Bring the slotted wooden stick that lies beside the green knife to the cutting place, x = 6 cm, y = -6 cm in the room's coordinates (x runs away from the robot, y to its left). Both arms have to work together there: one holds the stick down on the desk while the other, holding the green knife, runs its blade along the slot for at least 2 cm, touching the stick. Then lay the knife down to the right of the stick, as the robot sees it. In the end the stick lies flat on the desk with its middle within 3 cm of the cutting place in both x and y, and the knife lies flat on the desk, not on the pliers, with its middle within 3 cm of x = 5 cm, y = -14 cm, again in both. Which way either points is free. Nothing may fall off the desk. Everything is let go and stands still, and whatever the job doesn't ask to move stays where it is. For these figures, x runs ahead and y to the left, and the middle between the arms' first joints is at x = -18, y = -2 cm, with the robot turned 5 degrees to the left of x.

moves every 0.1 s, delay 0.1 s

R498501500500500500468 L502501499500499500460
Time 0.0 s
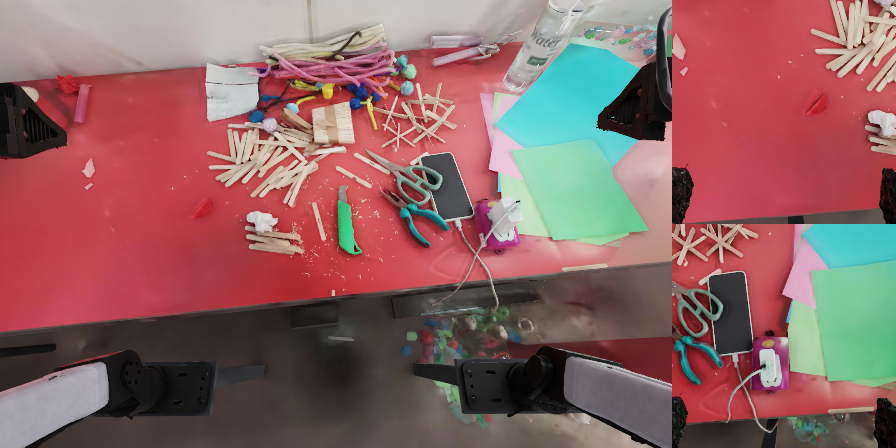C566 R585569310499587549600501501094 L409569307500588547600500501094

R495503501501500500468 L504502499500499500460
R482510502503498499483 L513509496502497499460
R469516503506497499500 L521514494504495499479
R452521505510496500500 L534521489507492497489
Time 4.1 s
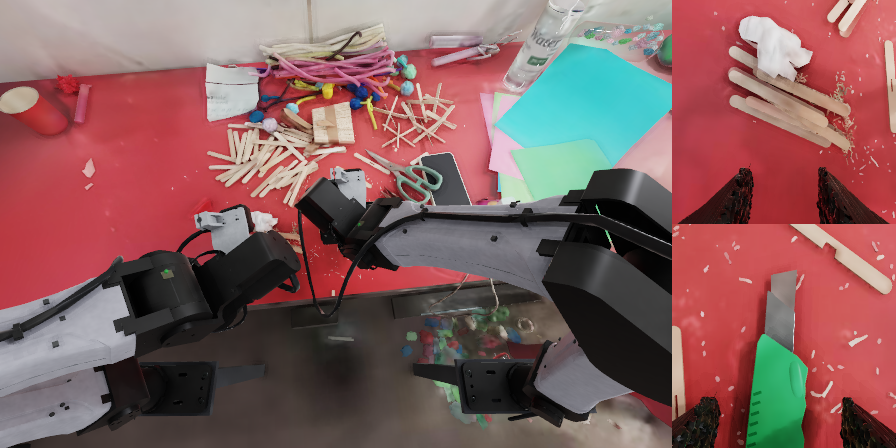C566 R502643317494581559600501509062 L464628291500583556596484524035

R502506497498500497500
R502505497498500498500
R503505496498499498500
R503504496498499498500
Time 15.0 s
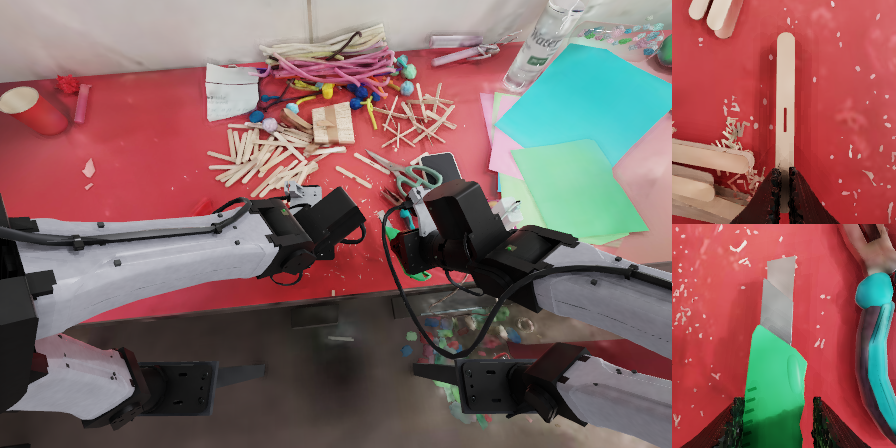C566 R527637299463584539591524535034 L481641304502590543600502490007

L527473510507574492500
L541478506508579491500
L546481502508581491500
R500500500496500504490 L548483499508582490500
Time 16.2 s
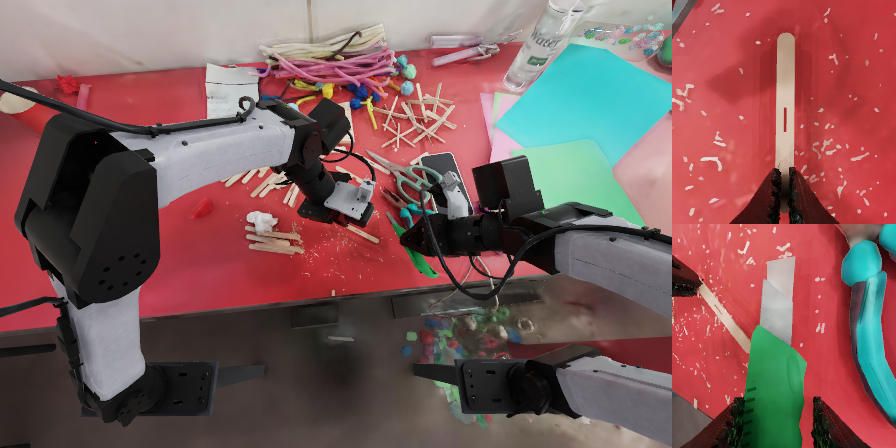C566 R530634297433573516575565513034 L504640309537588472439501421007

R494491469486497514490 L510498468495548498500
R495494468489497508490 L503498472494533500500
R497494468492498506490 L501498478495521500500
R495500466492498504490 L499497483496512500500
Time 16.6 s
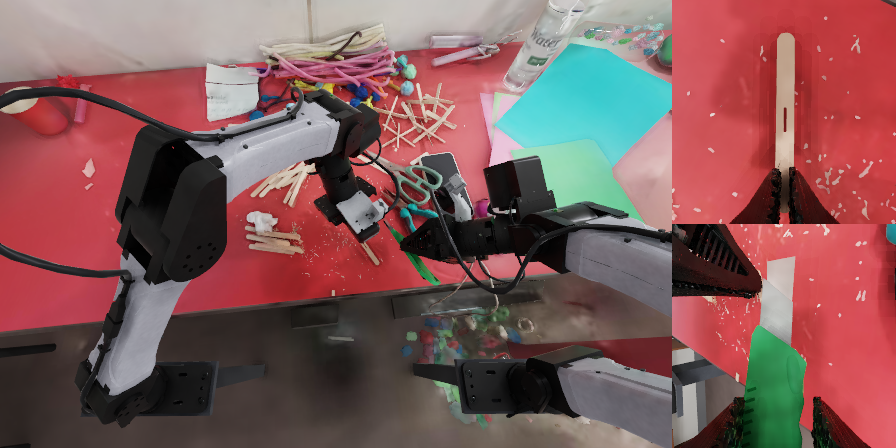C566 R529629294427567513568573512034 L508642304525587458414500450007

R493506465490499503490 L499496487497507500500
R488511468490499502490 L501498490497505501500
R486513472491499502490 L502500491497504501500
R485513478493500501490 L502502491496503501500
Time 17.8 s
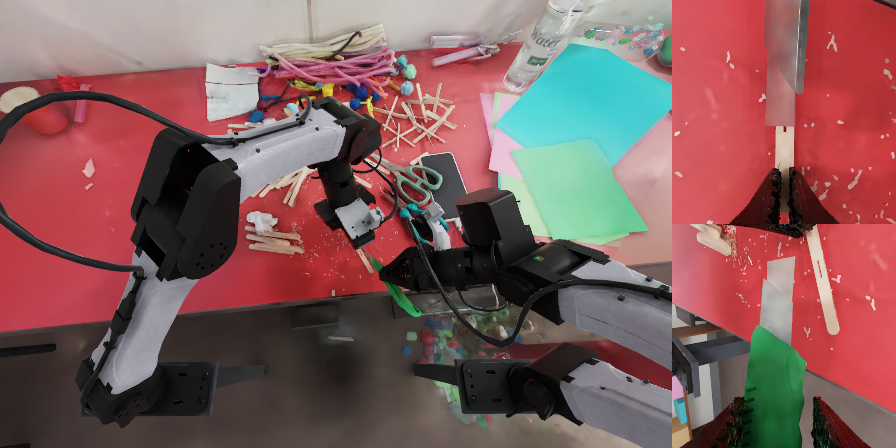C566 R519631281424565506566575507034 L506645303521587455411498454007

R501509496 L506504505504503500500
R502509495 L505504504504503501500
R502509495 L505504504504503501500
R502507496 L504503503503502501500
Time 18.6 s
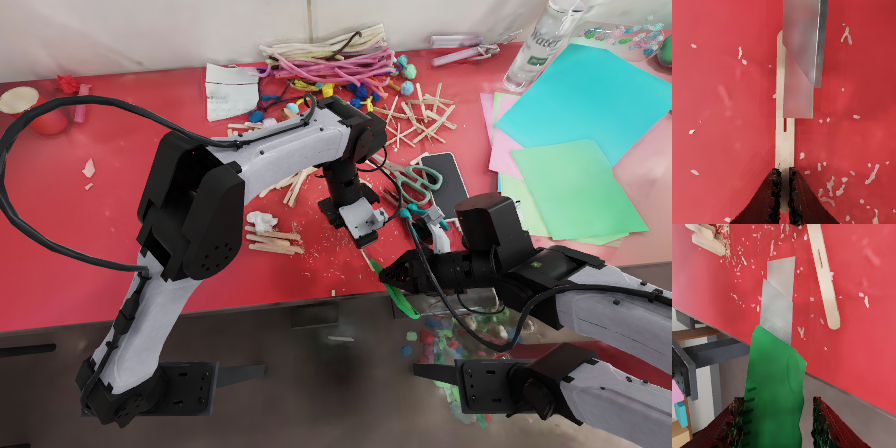C566 R519633281424565507566575507034 L508645304520588458410499456007

R501502499 L500502499
R501502498 L500502499
R501502498 L500502499
R501502499 L500502499
L500502499
L500502499
L500502499
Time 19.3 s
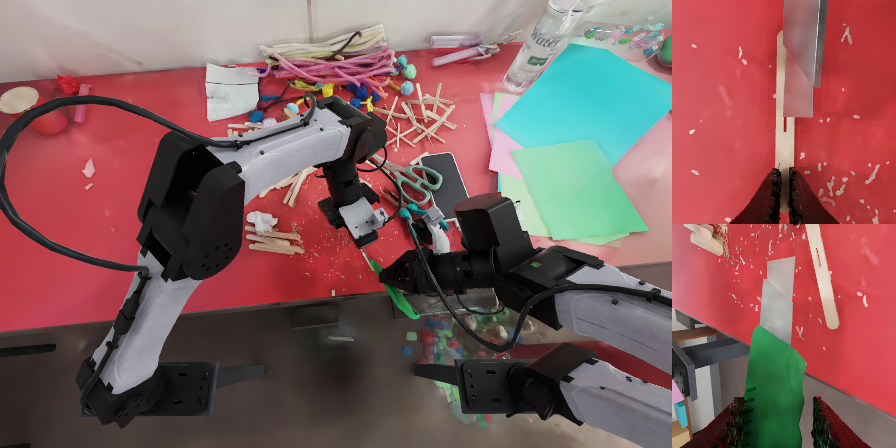C566 R519633281425565507566575506034 L508645304520588458410499456007

L500502499
R499500504 L500502499
R497499509 L500502499
R496498511 L500502499
R494493513 L500502499
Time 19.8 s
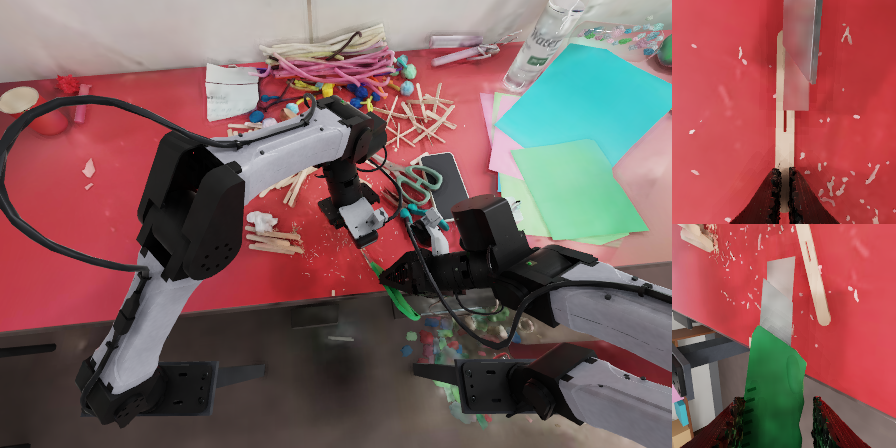C566 R519636280426567504567574503034 L508645304520588458410499456007

R494492513504499502490 L500502499
R495495511504499502490 L500502499
R495498510504499502490 L500502499
R495499510505499503490 L500502499
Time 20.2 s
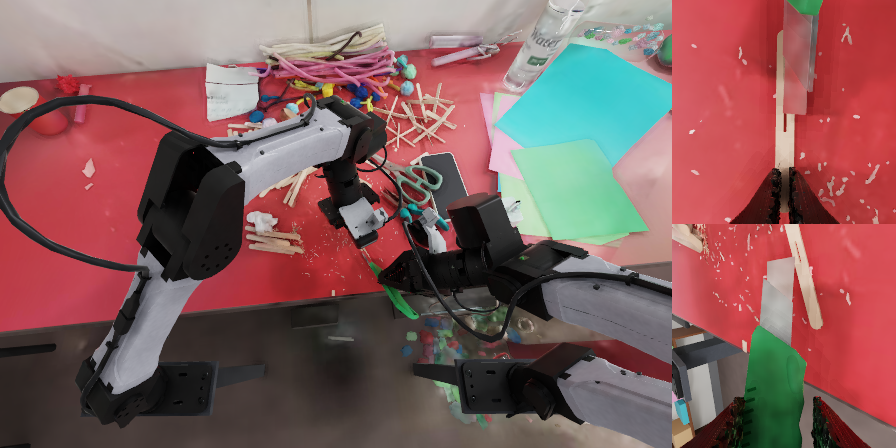C566 R519637281427568503568573502034 L508645304520588458410499456007

R496500510505499503490 L500502499
R497500507505500503490 L500502499
R498499505504499502490 L500502499
R499499503503500502490 L500502499
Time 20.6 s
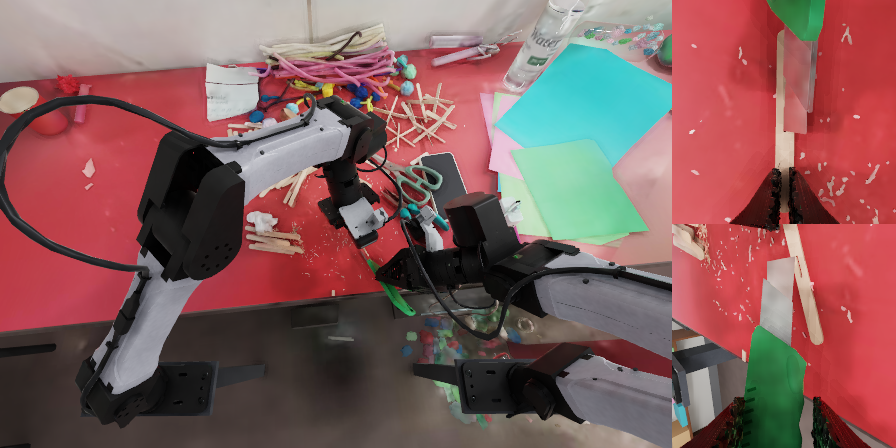C566 R518637282426567505567574505034 L508645304520588458410499456007

R499498503 L500502499
R499499503 L500502499
R499498503 L500502499
R499498502 L500502499
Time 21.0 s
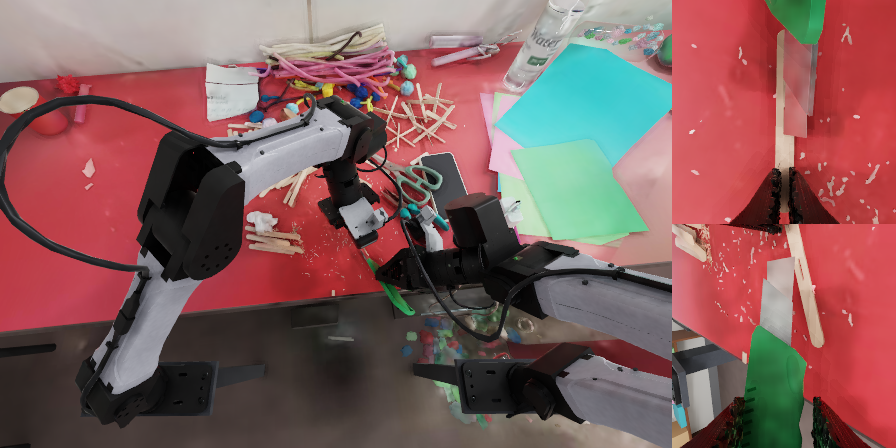C566 R518637283425566506566575506034 L508645304520588458410499456007

L500502499
L500502499
L500502499
L500502499
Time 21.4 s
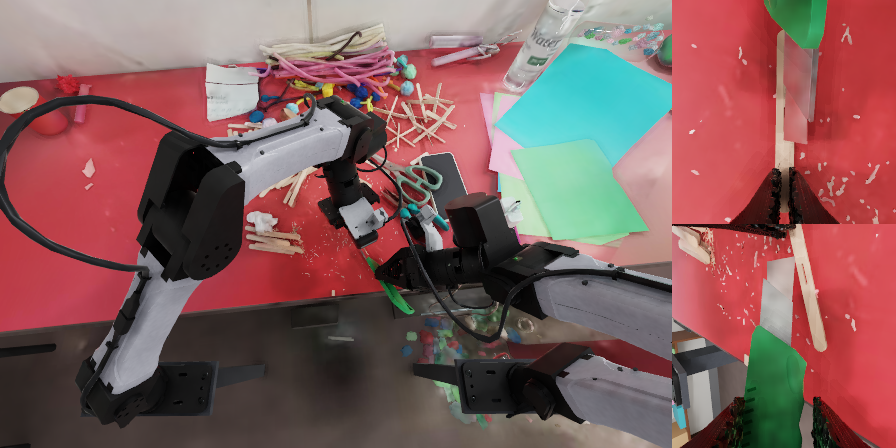C566 R518637283425566507566575506034 L508645304520588458410499456007

R501502500 L500502499
R501504499 L500502499
R502505496 L500502499
R503505494 L500502499
R504504491 L500502499
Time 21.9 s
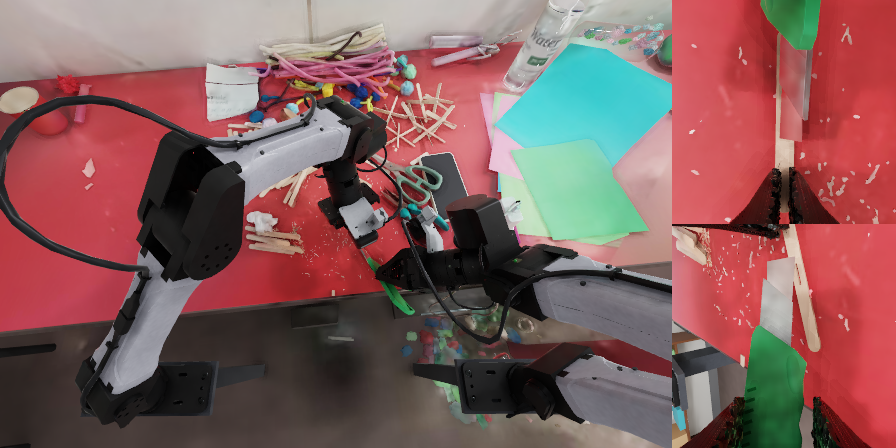C566 R518638283425565507566575507034 L508645304520588458410499456007

R505504489 L500502499
R507504486 L500502499
R508505484497499499490 L500502499
R508505484497499498490 L500502499
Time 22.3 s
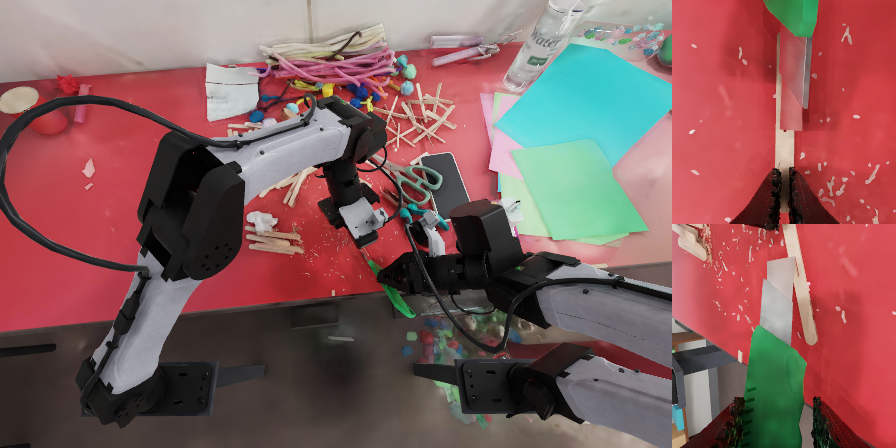C566 R519639281424564509565576508034 L508645304520588458410499456007

R508505483497499498490 L500502499
R508505482496499498490 L500502499
R509505482496499498490 L500502499
R507505485496499498490 L500502499
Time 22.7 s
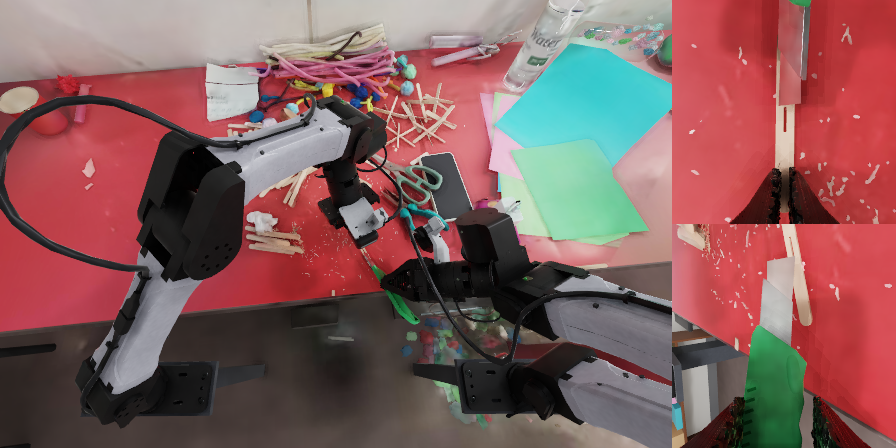C566 R521639279423564509564576509034 L508645304520588458410499456007

R507505484495499498490 L500502499
R507505484495499498490 L500502499
R507501484495499497490 L500502499
R505498486495499497490 L500502499
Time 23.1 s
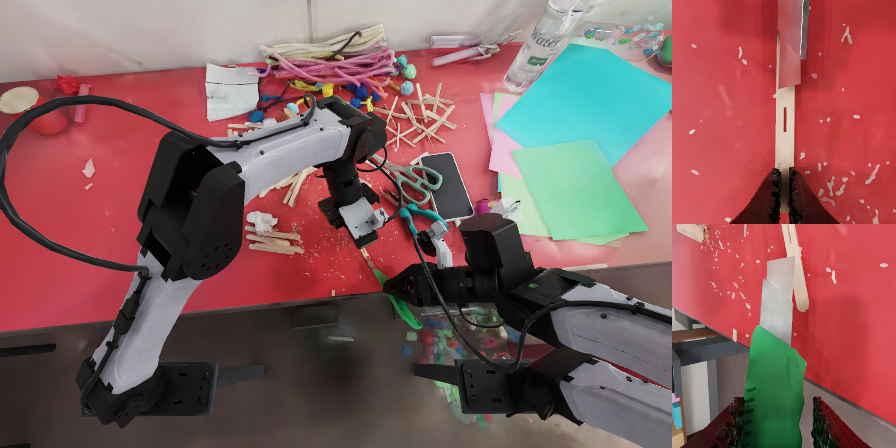C566 R522639276424564509564576509034 L508645304520588458410499456007

R504498488495499498490 L500502499
R503499491496499498490 L500502499
R502500494497499498490 L500502499
R501499494 L500502499
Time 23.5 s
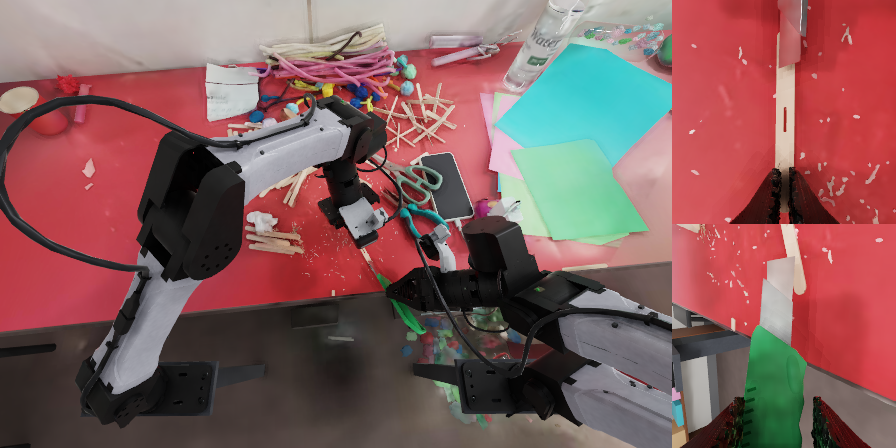C566 R522638275424565508565576508034 L508645304520588458410499456007

R501500494 L500502499
R501499495 L500502499
R501500496 L500502499
R501500497 L500502499
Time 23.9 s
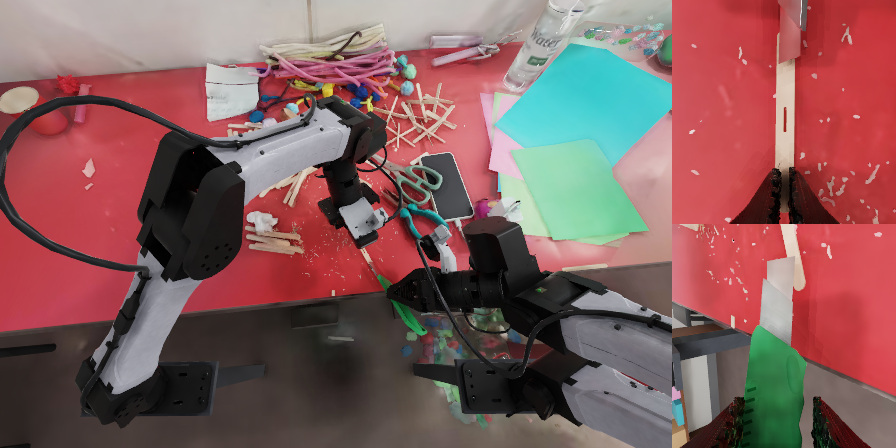C566 R523638275424565507565575507034 L508645304520588458410499456007

R501500498 L500502499
L500502499
L500502499
L500502499
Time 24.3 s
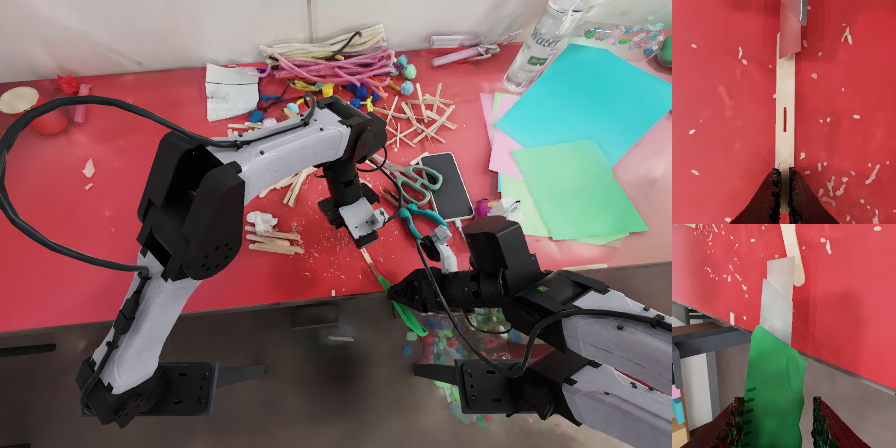C566 R523638274425566506566575507034 L508645304520588458410499456007

L500502499
R499492500 L500498499501500499511
R499484500 L500493499501500499511
R501484501503500501490 L500486499503500498508
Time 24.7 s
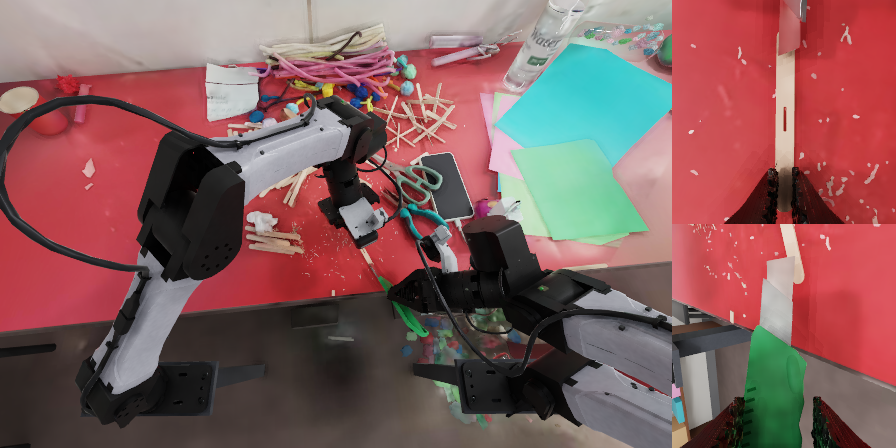C566 R523637273425566505567574505034 L508645304520588458410499456017

R501486505507500501490 L500479500504500496500
R504488513523498499490 L501467500506500494500
R507487521538495497490 L501456500507500493500
R510490531549491490490 L486435501508497491500
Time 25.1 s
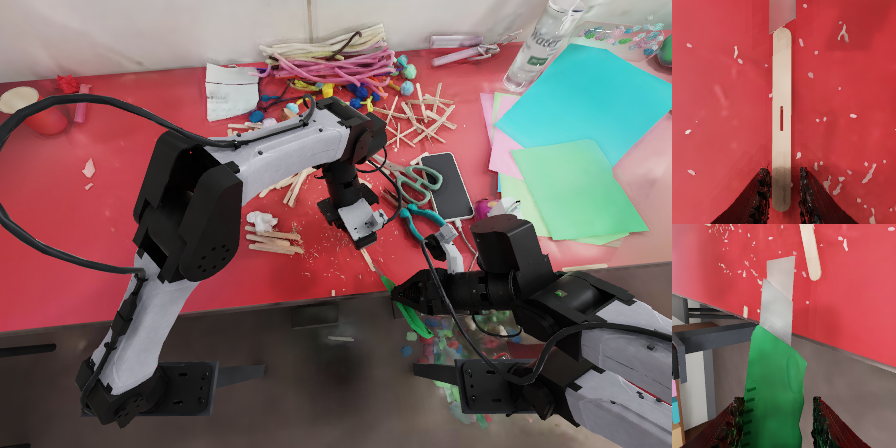C566 R524632275425565513566573517034 L507645304520590460410500456017

R510498537552489483490 L473416500509494489500
R508503544551486476490 L456417499507490491500
R507504548551485472490 L445429503506486492500
R506506550546484469490 L437450501502484495500
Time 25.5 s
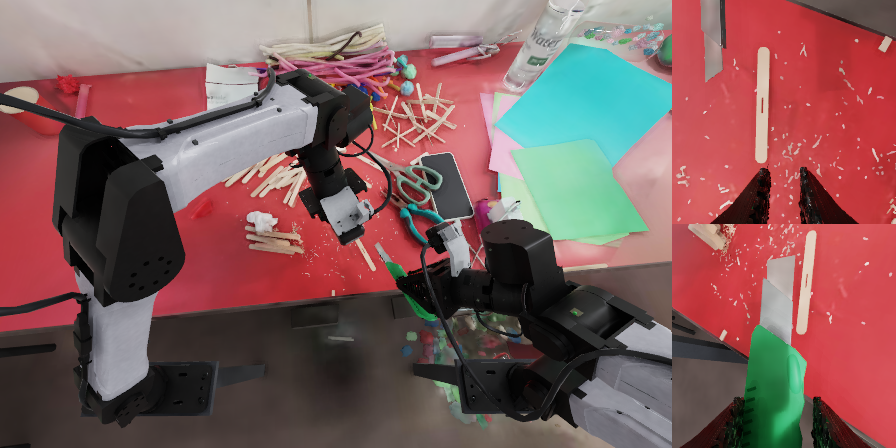C566 R527634282435570530572544553034 L497625304528591469413510451017

R503504553544483468490 L436464497499483497500
R500500552534487475490 L453471496500487497500
R497497550526491482490 L469473496501491496500
R496493540519496490490 L485476495502495496500
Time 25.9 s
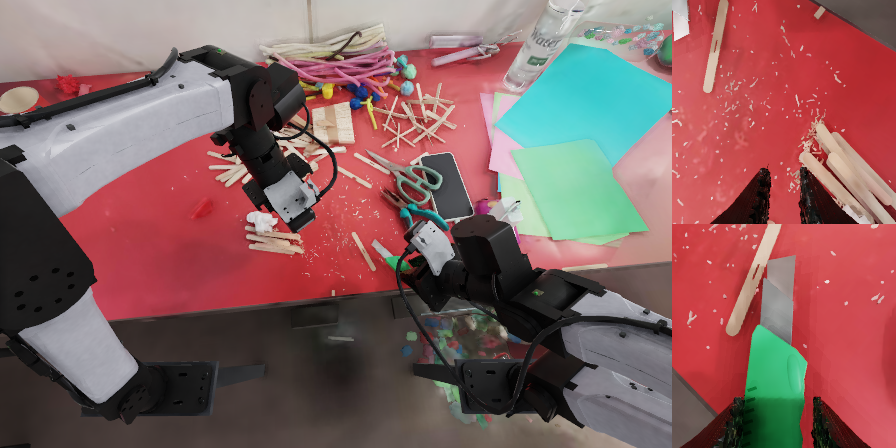C566 R530642289452580536569508572034 L480621305531591472422508438017

R495491531515499496490 L492479494501497496500
R494491525511500499490 L495481493501498496500
R493493522509501500490 L495480494501498496500
R493495521507501501490 L495480493501498496500
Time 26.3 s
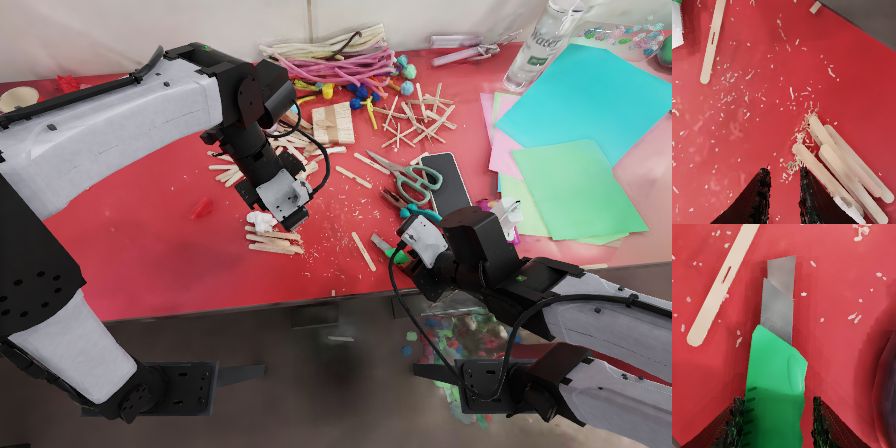C566 R530644292457582537567501574034 L480621305531591472422508438017

R493495520507501501490 L496480494501498496500
R493494519507501501490 L496481494501498496500
R493495518507501501490 L498485495500499497500
R494497513505501501490 L499492494
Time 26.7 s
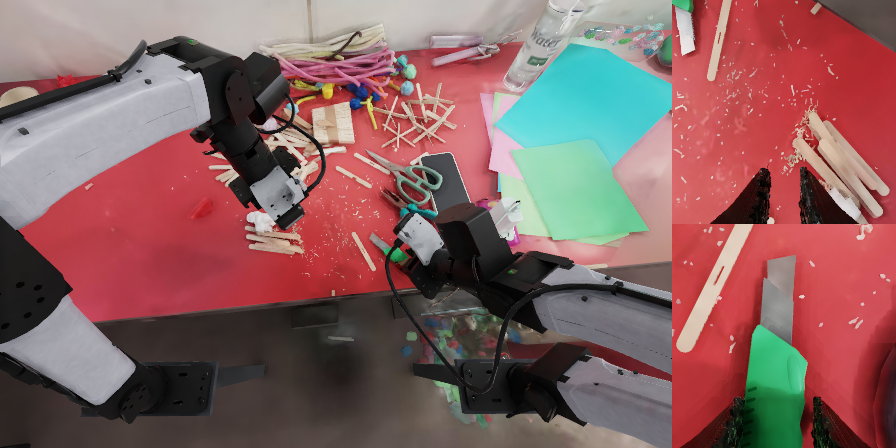C566 R530645293458583536567501575034 L478616305533591476423511437017

R495500509503500501490 L501498494497500499500
R496499507 L502500496
R496499507 L502500498
R497500507503500501490
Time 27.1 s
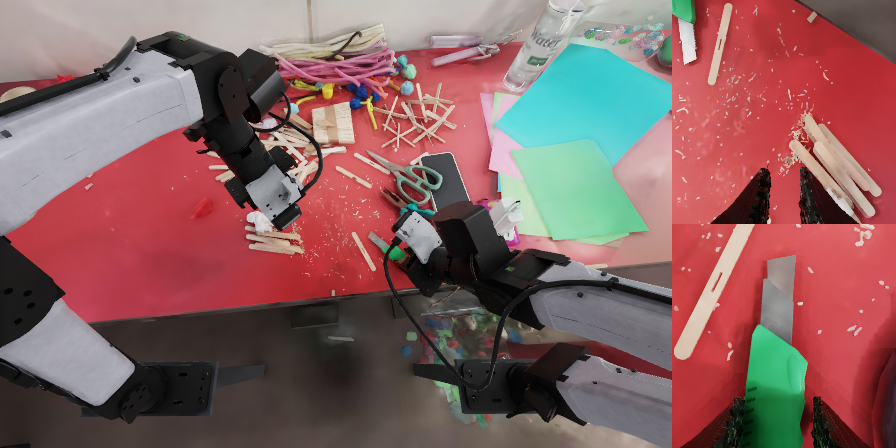C566 R529645294458583536567501575034 L478616304534590474423511437017

R497499507503500501490
R497499507503501501490
R497499507503501501490
R497499507
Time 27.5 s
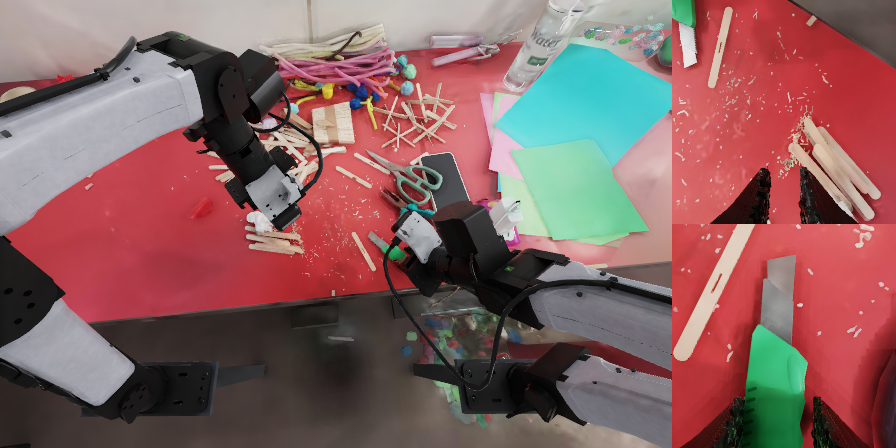C566 R529645294457583537566501575034 L478615303534590474423511437017

R498499505
R498499504
R499499502
R499499502
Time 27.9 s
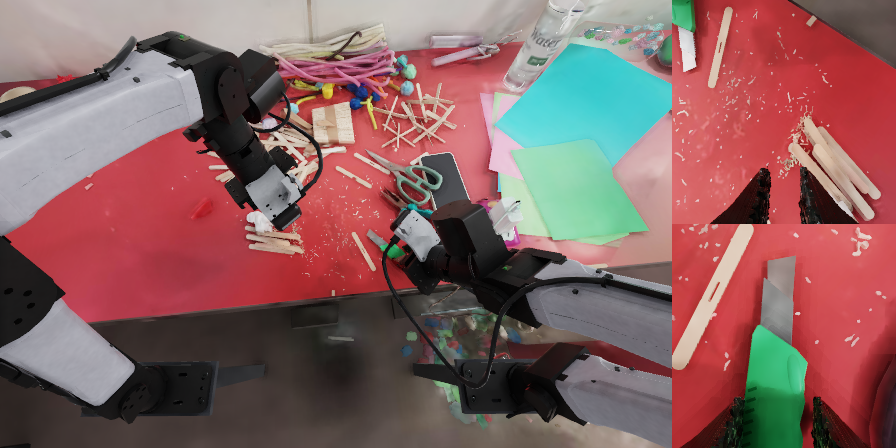C566 R528645295457582538566500575034 L478615303534590474423511437017

R500500501500500500518
R501500499500500500518
R501499499500500500516
hold
